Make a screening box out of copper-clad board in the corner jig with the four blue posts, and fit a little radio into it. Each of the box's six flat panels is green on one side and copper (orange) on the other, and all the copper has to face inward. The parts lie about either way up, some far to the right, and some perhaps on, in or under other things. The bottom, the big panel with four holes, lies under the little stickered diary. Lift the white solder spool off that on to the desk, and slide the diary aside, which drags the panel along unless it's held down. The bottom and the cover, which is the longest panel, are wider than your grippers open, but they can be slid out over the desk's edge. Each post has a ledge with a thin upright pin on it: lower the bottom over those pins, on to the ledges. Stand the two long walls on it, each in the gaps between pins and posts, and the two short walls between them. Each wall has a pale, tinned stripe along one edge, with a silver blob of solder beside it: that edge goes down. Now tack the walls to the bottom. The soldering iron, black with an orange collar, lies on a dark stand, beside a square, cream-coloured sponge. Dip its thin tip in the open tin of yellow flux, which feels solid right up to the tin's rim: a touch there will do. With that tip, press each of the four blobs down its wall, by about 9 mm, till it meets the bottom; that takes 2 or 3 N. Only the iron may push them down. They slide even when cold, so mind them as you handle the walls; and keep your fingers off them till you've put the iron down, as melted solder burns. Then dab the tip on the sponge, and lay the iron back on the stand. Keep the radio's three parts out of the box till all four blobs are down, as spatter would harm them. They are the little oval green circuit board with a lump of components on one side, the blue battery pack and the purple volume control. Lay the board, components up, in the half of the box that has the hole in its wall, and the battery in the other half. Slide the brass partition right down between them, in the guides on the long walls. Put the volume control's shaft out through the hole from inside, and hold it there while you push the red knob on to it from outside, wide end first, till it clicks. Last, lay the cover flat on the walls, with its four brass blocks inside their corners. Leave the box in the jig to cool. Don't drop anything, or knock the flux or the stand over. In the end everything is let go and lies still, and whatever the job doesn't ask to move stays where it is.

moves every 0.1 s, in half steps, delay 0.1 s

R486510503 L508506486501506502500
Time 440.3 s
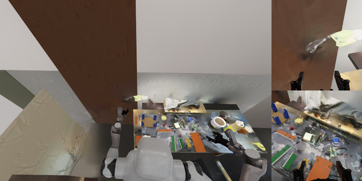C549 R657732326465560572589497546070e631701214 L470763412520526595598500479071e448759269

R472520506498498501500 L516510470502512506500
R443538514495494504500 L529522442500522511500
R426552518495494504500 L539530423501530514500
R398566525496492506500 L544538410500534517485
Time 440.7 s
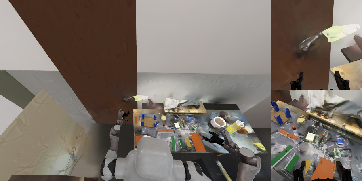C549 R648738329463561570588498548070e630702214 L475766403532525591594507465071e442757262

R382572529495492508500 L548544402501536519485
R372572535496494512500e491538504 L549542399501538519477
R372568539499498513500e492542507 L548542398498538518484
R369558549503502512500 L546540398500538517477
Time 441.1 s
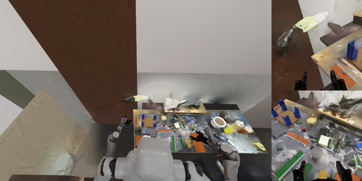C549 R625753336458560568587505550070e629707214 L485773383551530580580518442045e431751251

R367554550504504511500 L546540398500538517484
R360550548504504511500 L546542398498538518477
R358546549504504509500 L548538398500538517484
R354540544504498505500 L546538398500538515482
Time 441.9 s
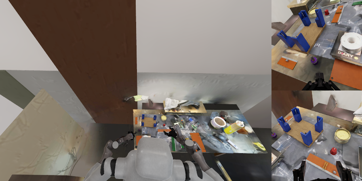C549 R572773352454557568585506552070e634722235 L502787345577544546535532412000e415738244

R349516486491446478500 L523518448498520507500
R366510477491438471500 L516512464500514504500
R378504473491434471500 L510508477501508502500
R400498475492440473500 L506504487
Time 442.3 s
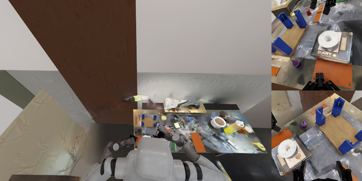C549 R544778345443573538556500583070e636728259 L505790338580546538525533409000e413736244

R413496474493444477500 L502502495
R429496478496450480500
R443498479497458482500
R456498485496468484500
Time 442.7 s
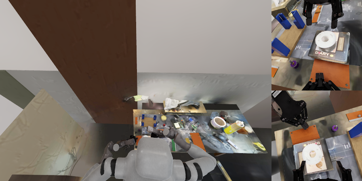C549 R530779338446583513523499597070e631731281 L506790337580546538524533409000e413736244

R463498487497474488500
R476498494499482492500
R485498495500488496500
R494500500
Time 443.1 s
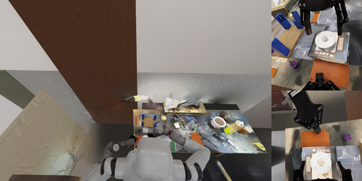C549 R525779336450587505509500600070e627730292 L506790337580546538524533409000e413736244

hold
hold
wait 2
R497510503500500504500
R496520506502500510500
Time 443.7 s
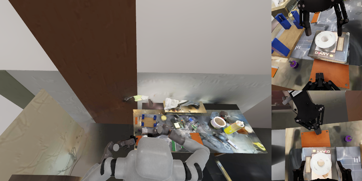C549 R524779336449586505508499600070e627730292 L506790337580546538524533409000e413736244

R501532502500500506500
R506540498
R504532499
R501524497
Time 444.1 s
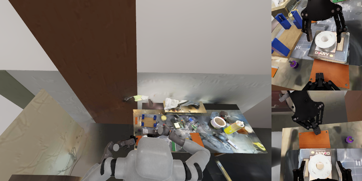C549 R524786336447584505508499600070e627732290 L506790337580546538524533409000e413736244

R499514498
R499512498
R499508498500500500460
R499504498500500500460
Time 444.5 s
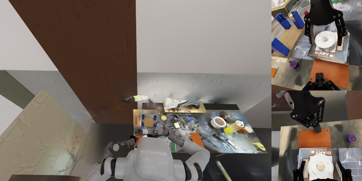C549 R524788336447584505508499600059e627732289 L506790337580546538524533409000e413736244

R500502500500500500460
R500500500500500500460
R500500500500500500460
R500500500500500500460
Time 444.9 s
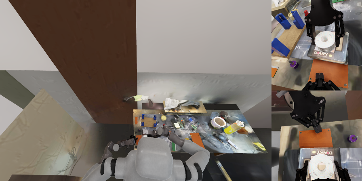C549 R524788336447584505508499600057e627732289 L506790337580546538524533409000e413736244

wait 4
R500484500
R500468500
R510458503
R520460503
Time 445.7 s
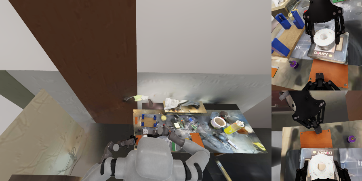C549 R524783336446584504507500600057e628731289 L506790337580546538524533409000e413736244

R549476504497500499490
R571490505496500500490
R604502507495502498490
R624512505493502498490
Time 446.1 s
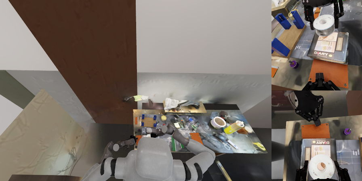C549 R537780336446584501506502600057e635724284 L506790337580546538524533409000e413736244

R638520506495502498490
R641526505494504496490
R631526500494504496490
R620522500495504498490
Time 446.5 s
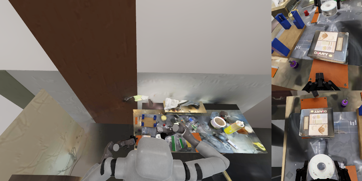C549 R563784337447585499506505600057e644714274 L506790337580546538524533409000e413736244

R601518499
R590518499
R566520498498502501490
R551522499
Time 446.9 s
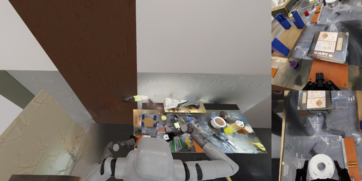C549 R580788337447585498507507600057e647707268 L506790337580546538524533409000e413736244

R523524499
R508526499
R499520498
R499516498
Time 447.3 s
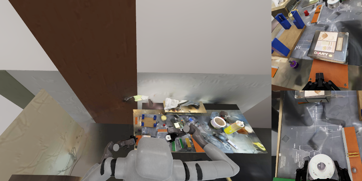C549 R583792336447585498508507599057e647708268 L506790337580546538524533409000e413736244

R500510500
R498508501
R498504501
hold
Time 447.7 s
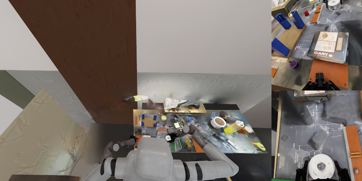C549 R583794337447585498507507599057e646709268 L506790337580546538524533409000e413736244

hold
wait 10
R500504500500502500514
R500504500500502500513
R499502498498500501512
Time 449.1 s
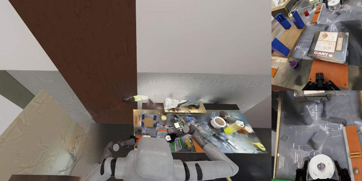C549 R583794337447585498508507599067e646709268 L506790337580546538524533409000e413736244

R499500498
hold
hold
hold
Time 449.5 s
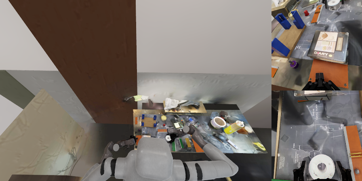C549 R583794336446584497508508599069e646709268 L506790337580546538524533409000e413736244

R498488501
R498476501
R493464503
R486460503
R455462505503500501500
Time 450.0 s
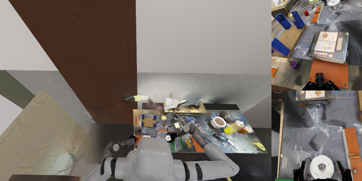C549 R581789336446584497508509599069e646709268 L506790337580546538524533409000e413736244

R428466507505500502500
R390472504506500504494
R372476503507500506494
R356478498505498509489
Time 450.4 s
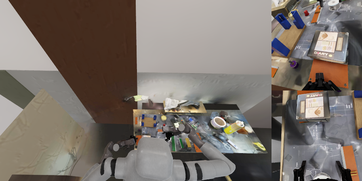C549 R563784338446584500509506599065e643715272 L506790337580546538524533409000e413736244

R357482498505498507492
R354484495505496507488
R357486496507496506492
R369490495504498505490
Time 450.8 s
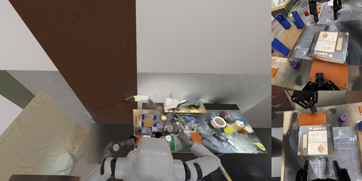C549 R536782338444582503509503600051e632729280 L506790337580546538524533409000e413736244

R379494493504498505494
R399502494503498503495
R414508495
R437514497501498502500
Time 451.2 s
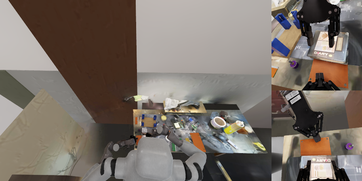C549 R516783337442582504508501600045e620739288 L506790337580546538524533409000e413736244

R450516498
R470514499
R480510497500500500500
R491506499
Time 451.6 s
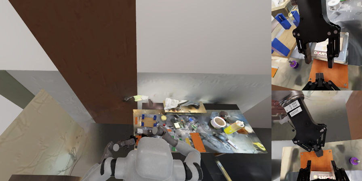C549 R508785337441581504507500600045e614742291 L506790337580546538524533409000e413736244

R497502499
hold
hold
R501514502502502499500 L503510501498502501500
R502526506502504499500 L503518503
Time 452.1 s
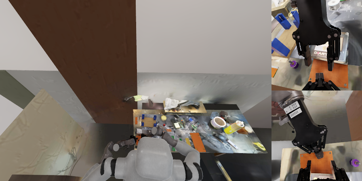C549 R508786337442581505508500600045e613743290 L506791337580547537524533408000e413737244

R501536502500504500500 L502522506
R501536502498504501500 L501520504
R504528500 L501516502
R506520500 L501516502
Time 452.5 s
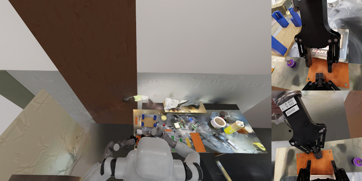C549 R508792337442581506510500599045e613744288 L506794338581546537523533408000e414738245

R509510501 L497518499
R515506500 L497520497
R518502502 L494520496
R517502500 L494520496
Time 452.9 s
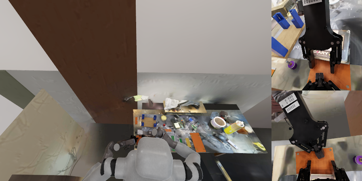C549 R510793337441581506510500599045e614744286 L507794338581545538524534409000e414739245

R525502497 L493520494
R531502497 L493520494
R539504495 L493520494
R542504497 L493520494
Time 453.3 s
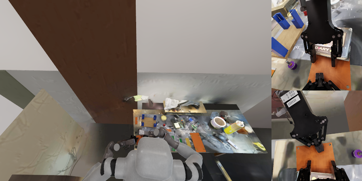C549 R514793337441580506510500600045e618743284 L507794338581545538524534409000e415739246

R545506495 L492520495
R546506497 L492520495
R546506497 L492520495
R546506497 L492520495
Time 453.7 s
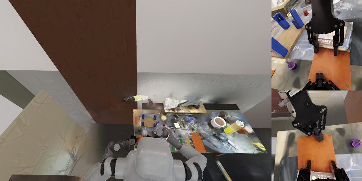C549 R522793336441580506510500600045e623740281 L507794338581545538524534409000e415739246

R548506496 L492520495
R547508494 L492520495
R547508494 L492520495
R547508494 L492520495
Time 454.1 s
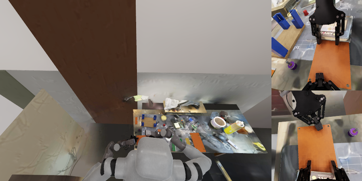C549 R529792336440580506510500600045e628737277 L507794338581545538524534409000e415739246

R548508496 L492520495
R548508496 L492520495
R547506494 L492520495498498505500
R547506494 L492520495498498505500
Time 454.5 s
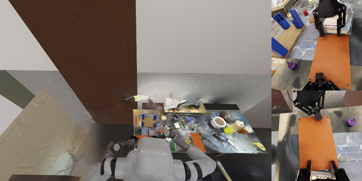C549 R537792335441580506510500600045e632733273 L507794338581545538524534409000e415739246

R547506494 L492520495495500504500
R545508495 L492520495495500504500
R539508495 L492520495495500504500
R531508497 L492520495495500504500
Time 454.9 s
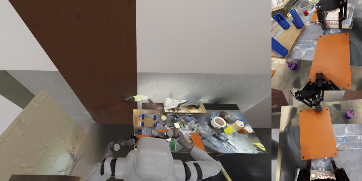C549 R543792335440580506510500600045e636729271 L507794338581545538524534409000e415739246

R523510498 L492520495495498504500
R514510499 L492520495495498504500
R513510499 L492520495
R513510499 L492520495
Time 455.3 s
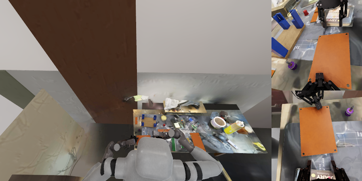C549 R544792335440580506510500600045e636729270 L507794338581545538524534409000e414739245

R513510499 L491520493
R513510499 L491520493
R513510499 L492520495
R513510499 L492520495
R513510499 L492520495
R513510499 L492520495
R513510499 L491520493
R513510499 L492520495
R513510499 L492520495
R508512499499500496500 L492510495
R502514499499498496500 L492500495
R497514499499494496500 L491484493
R496514500499494498500 L494468496496500500500
R494512500499494498500 L492466497485496489500
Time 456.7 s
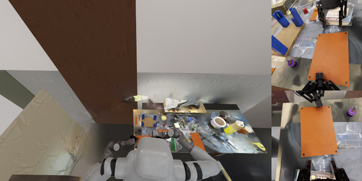C549 R543793335441580504506500600044e635730271 L506791338580547537524531408000e413737245

R494512500499494498500 L486476497476492483500
R492510501499494498500 L473488496463488476514
R490508502500494500500 L466490494452484470505
R487506501500494500500 L457502495445482468506
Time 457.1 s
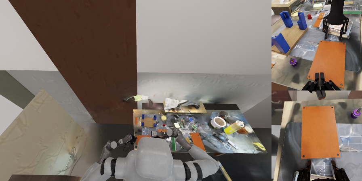C549 R541795335441581501502500600044e633731274 L502786336586540532534501406007e412736244

R487508501500494500500 L457504493441482463500
R487506499 L455510494441480463506
R489508498 L457514493441478463505
R486508497 L458518493440480461507
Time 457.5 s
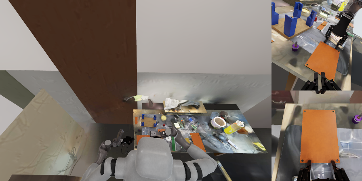C549 R539795335441580500499499600044e632733275 L495787334592528528539452422009e414736242

R483508496 L460520492440480461500
R474508495 L459522494442480462507
R467508493 L460520492442480461505
R463508493 L463524493445480464506
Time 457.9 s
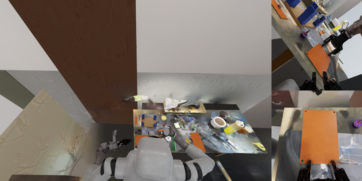C549 R533795335441580500499499600044e629736277 L487790332594514532527414456017e416738241

R463508493 L466524494450480466500
R464508495 L473522496458484469500
R464508495 L475520497463486471500
R500500500500500500500 L500500500500500500500
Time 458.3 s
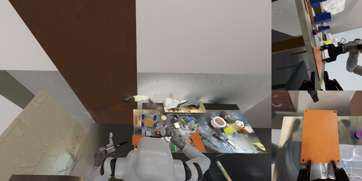C549 R527795335441581500499499600044e625738279 L481794331592504540509401488020e419740240

R500500500 L500500500500500500500
R509508501 L499492503495498491500
R508504499 L496506500494498496500
R506502500
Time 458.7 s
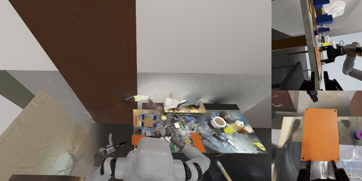C549 R528795335440580500499499600044e625738279 L481794331592504540509401488020e419741240

hold
hold
R508496499 L510502505493498494500
R514490499 L520506507487496490500
R523472499 L530508512484496487500
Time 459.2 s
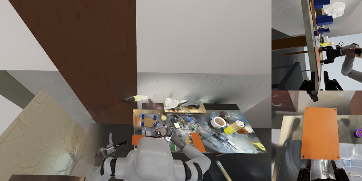C549 R529794335441581500499499600044e627737278 L483794332591502540506400493020e421742241

R526456501 L533508513484496487500
R527454504 L532504515490498491500
R526456505 L529502514
R519470503 L525498514
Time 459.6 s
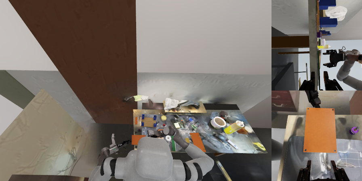C549 R534786335441580500499500600044e630734278 L489796334591500542500400500020e425745242

R511480502 L523498510
R504490500 L519496510
R503494501e510486509 L516496509
Re508488510 L510498505502500499481
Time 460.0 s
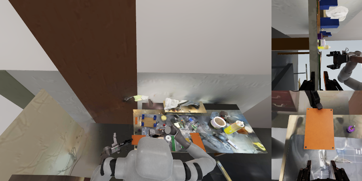C549 R535784335440580500499499600044e632732277 L493796336591500542500400500020e427747243

L505498502500500500481
L503498501500500500490
hold
hold
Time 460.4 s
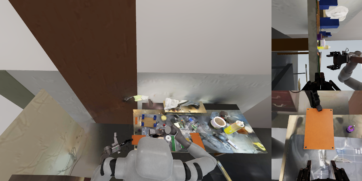C549 R536784335441580500499499600044e633731278 L493796336591500542500400500003e428747243

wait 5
R512492508501508502500 L498486501
R522484517502514506500 L498474501
R545472534505524513500 L500454500
R559462546505532519500 L499440498
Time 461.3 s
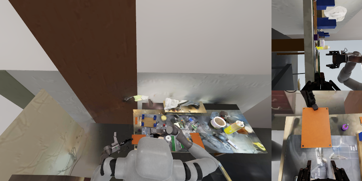C549 R539780339436577508508497600044e636728273 L494791336591500542500400500003e428746241

R583454560506544521500 L501430502
R593446567508552525500 L502430506e480478482
R594448564509550522500 L511446523502502499499e477492511
R586456556507546519500 L523466536502506499499
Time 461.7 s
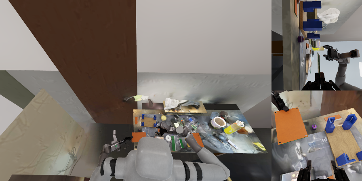C549 R556768353431563535542496591044e641721261 L494778339591500542500400500003e427745240

R574462546507538517500e501492448 L541468566503506497499
R562466538504532516500e491508454 L548462591505506496498e504534587
R547472533503528514500 L555460603505506496499e501532607
R541478529504524509500 L558466604504508500498
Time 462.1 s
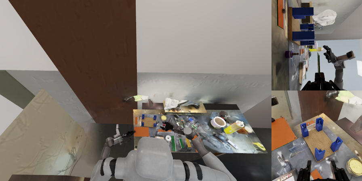C549 R568760362435553554563498578044e642719252 L503772354592497538498400499003e428750253

R528488517500514506500 L560468605503508501499
R516492509500508504500 L562468609502506499499e522512622
R508498505 L558476600500506500498e515500615
R505502502 L555488586500506504499
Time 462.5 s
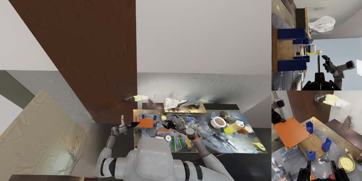C549 R572757365437551559568499573044e641720250 L515767375594498534498400499003e433754274

R502502499 L548498567
L542502552498502501499
L524522529e502488542
L511528513e488486528
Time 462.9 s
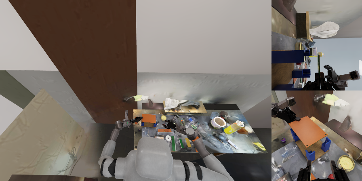C549 R572758365437551559568499573044e641720250 L523767386594498533498400499003e437753287

L501536502
L500528500
L498512501
L500504500
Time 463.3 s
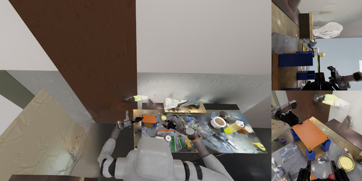C549 R572758365437551559568500573044e641720250 L523773386595499533500400500003e436752290

hold
hold
L502504499
L502510499
L502512499
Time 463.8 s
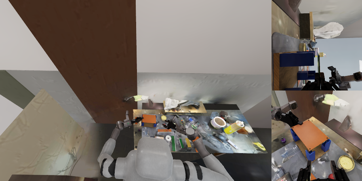C549 R572758365437551559568500573044e641720250 L523773385595499533499400500003e436752290

L501510502
L501508502e489492511
L500506500e485490512
L499510498
